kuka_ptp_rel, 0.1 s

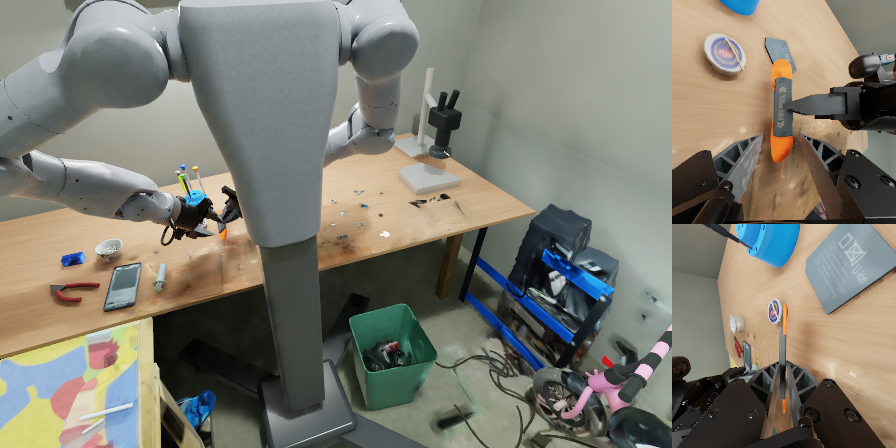R joints -59 -71 17 -65 108 36 -5, 325 124 49, -2 77 -64, 2 -64 -77, 5. L joints 75 -27 -21 -96 -104 17 -1, 279 143 56, 28 -61 -74, 3 -77 64, 45. Camera -628 101 707, 75 -27 -60, -34 -94 -1

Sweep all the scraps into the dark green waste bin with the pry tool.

R: GRIP(0.0)
L: PTP_REL {A1 0.05, A2 0.74, A3 -0.11, A4 -0.52, A5 -0.16, A6 0.03, A7 -0.14}
L: GRIP(45.7)
